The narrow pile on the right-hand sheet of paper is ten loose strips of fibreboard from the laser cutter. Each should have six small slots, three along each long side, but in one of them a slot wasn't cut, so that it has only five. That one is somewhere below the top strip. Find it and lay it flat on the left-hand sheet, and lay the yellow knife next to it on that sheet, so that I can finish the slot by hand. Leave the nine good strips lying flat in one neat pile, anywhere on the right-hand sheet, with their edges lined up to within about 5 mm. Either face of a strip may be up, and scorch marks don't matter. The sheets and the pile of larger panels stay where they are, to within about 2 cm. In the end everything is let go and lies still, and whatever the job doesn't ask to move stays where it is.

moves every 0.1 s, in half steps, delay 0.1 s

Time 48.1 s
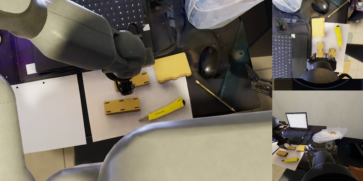C581 R577721313468558575593503537090e609653167 L490765304500600499524500403050e439618308

hold
L499500502500500500475
L499500502500500500475
L500500500500498500482
L500500500500500500491
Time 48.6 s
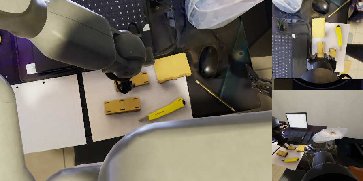C581 R577721313468558575593503537090e609653167 L489765304500600500525500403035e439618308

L500500500500500500491
L501500498500500500491
L501488498
L501476498
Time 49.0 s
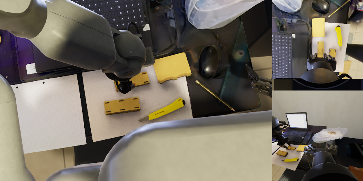C581 R577721313468558575593503537090e609653167 L489765304500600500525500403035e439618308

L492466483500502500490
L484462465500504500490
L479476447500508500490
L481490445500508500490
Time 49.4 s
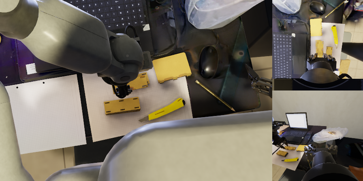C581 R577721313468558575593503537090e609653167 L488759299500600500523500403035e437613307

L480498449500506500490
L485498461
L491498479
L492500483500504500490
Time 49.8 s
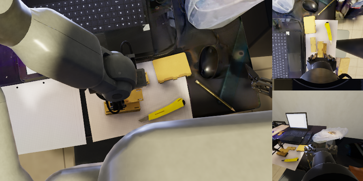C581 R577721313468558575593503537090e609653167 L485759291500600500519500402035e435613306

L492502483
L491502479
L494502482
L493502486498502499490
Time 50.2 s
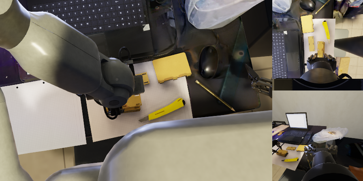C581 R577721313468558575593503537090e609653167 L483759287500600501518500402035e435613306

L495502488
L496506493
L499508496
L498510499
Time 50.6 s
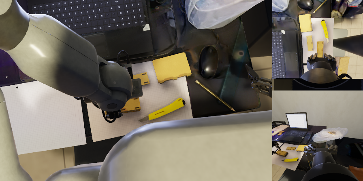C581 R577721313468558575593503537090e609653167 L483760285501600499517499401035e434614306

L499508502
L499504502
hold
hold
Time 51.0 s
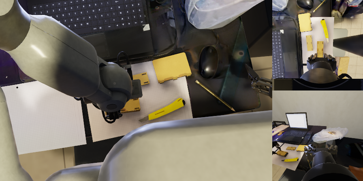C581 R577721313468558575593503537090e609653167 L483761285501600499517499401035e434615307

hold
L499500502502500501516
L499500502502500501516
L503492503500500500513
L504486507
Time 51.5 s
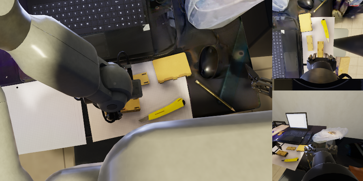C581 R577721313468558575593503537090e609653167 L483761285500600500517500401048e435615307

L512486534500496500500
L518490557500492500500
L524498575502492501500
L522502566502492501500
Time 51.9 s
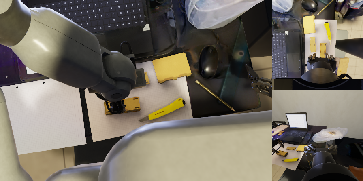C581 R577721313468558575593503537090e609653167 L485759292501600499520499402050e435613306

L517504554504494501500
L512506540502496501500
L509502521
L504510516
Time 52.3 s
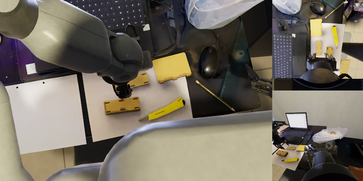C581 R577721313468558575593503537090e609653167 L488760301500600500523500403050e437614307

L504516509
L502518509500498500500
L502514509
L502512507
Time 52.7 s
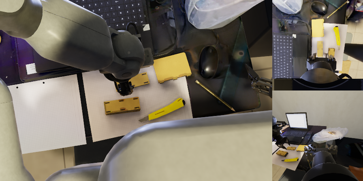C581 R577721313468558575593503537090e609653167 L489763303500600500524500403050e438616307

L503510505
L501510502
L499510502
L500510500
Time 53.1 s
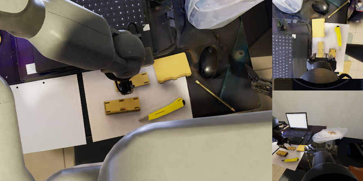C581 R577721313468558575593503537090e609653167 L489765304501600500524500403050e439618308

L500508500
hold
hold
hold
